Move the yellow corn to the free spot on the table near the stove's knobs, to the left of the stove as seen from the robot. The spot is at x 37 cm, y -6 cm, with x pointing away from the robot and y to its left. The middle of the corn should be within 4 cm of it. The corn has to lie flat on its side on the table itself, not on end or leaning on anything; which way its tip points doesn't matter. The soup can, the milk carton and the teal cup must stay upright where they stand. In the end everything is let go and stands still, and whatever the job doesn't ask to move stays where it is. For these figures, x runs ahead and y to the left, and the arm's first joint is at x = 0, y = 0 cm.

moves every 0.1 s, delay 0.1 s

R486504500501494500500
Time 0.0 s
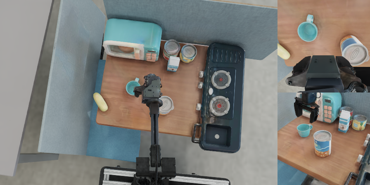C578 R507745298489599494403490520053

R472506499503487499500
R478505499502489499500
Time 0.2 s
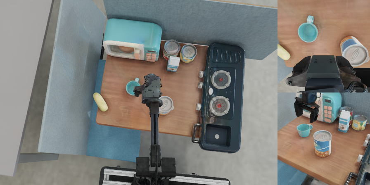C578 R504746298489599496402490517053

R471506497502486499500
R467507498503484498500
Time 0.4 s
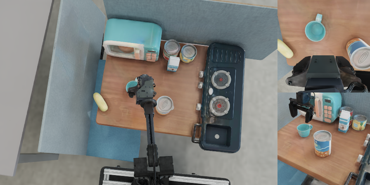C578 R501747298489599496401489511053

R472506498502487499500
R469507497501486499500
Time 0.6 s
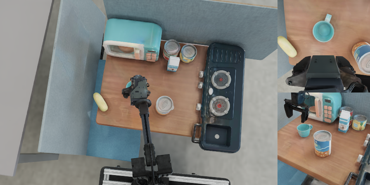C578 R495748298489599497401489503053

R467508498502484498500
R473506498502487498500
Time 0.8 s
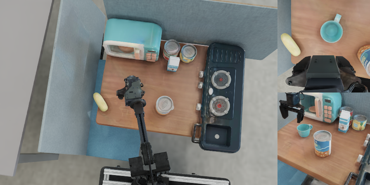C578 R490750298490599496401489496053

R470507498502486498500
R467509498503483498500
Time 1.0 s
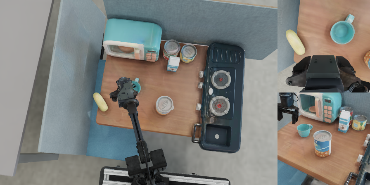C578 R484753297491600495401491486053

R473508497502486498500
R471508498502486499500
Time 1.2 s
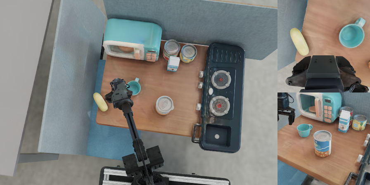C578 R479755296493600495403492477053

R468511499502484499500
R474509499502487498500
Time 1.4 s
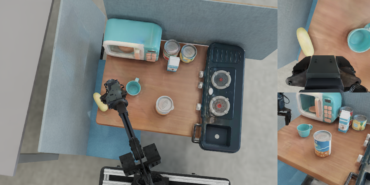C578 R474757297493600496405492469053

R477511497501487498500
R480512499502488499500
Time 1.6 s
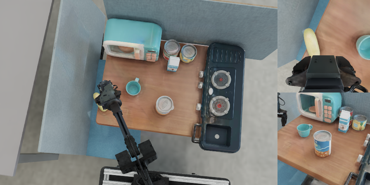C578 R470759297494600495408493462053

R481512500501489500500
R485509499501491500500
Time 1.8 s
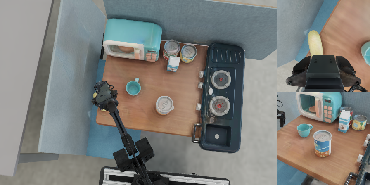C578 R467762297494600495410493456053

R490508499501493499500
R494507499501495499500
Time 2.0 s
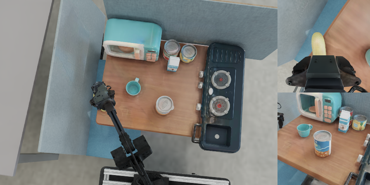C578 R465764297495600495412493453053

R495507499501496500500
R496506500501496500500
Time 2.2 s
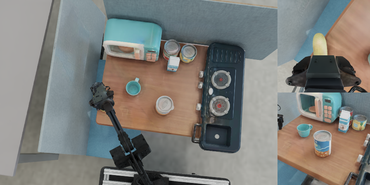C578 R465766297494600495413493452053

R496505499501496499500
R496505499501496500500
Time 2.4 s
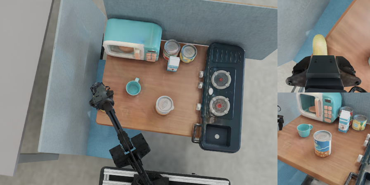C578 R464767297495600495413493451053

R496505499501496500500
R497503499501496499500
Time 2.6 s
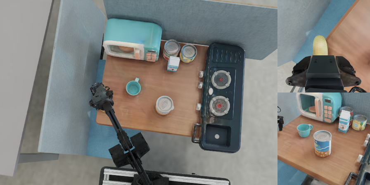C578 R464769297494600496414493450053

R497501499
R497498499
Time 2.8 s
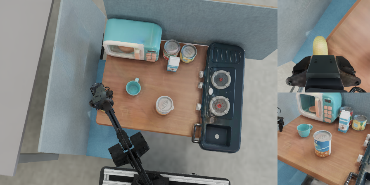C578 R464769297495600495414493449053

R497498499
R498498500
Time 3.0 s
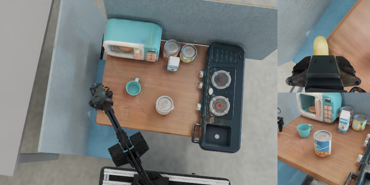C578 R464769297495600496415493449053

R498498499
R498498499
R499498500
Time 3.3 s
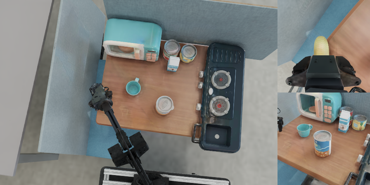C578 R463769297495600496415494448053

hold
hold
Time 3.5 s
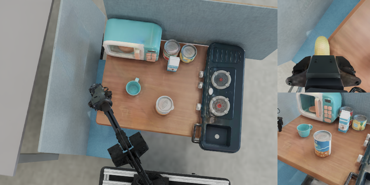C578 R463769297495600496415494447053

hold
R499501501
R497503503
R497504504
R497506503
